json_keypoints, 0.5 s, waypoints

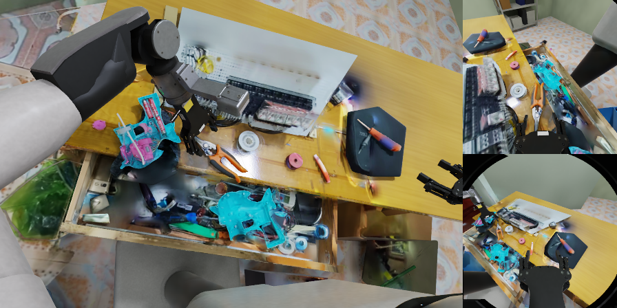R 258 -425 367, 75 32 -59, 37 -93 -3, 70. L 382 23 183, -35 -51 -78, -82 57 0, 67. Camera 149 174 811, 29 -31 -91, -7 -95 30
{"right": {"points": [168.8, -463.2, 437.1, 241.3, -383.0, 368.2, 275.1, -466.8, 365.5]}, "left": {"points": [424.3, 84.3, 277.2, 346.6, 47.3, 183.0, 418.0, -1.8, 183.3]}}

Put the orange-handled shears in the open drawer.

{"left": {"points": [429.7, 63.9, 275.6, 350.6, 36.0, 179.7, 416.2, -19.2, 179.9]}}
